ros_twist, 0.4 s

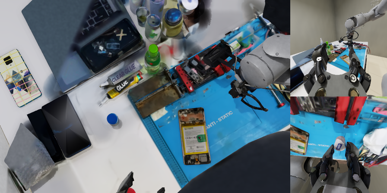R 284 -291 43, 0 0 -100, 20 -98 0, 36. L 190 56 172, 51 -77 39, -81 -58 -7, 65. Camera 214 47 953, 19 -11 -98, -49 -87 0

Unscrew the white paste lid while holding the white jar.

right_twist: {linear: {x: -0.003, y: 0.008, z: 0.050}, angular: {x: 0.08, y: 0.05, z: 0.03}}
right_gripper: {position: 0.000}
left_twist: {linear: {x: 0.000, y: 0.000, z: 0.000}, angular: {x: 0.00, y: 0.00, z: 0.00}}
left_gripper: {position: 0.064}
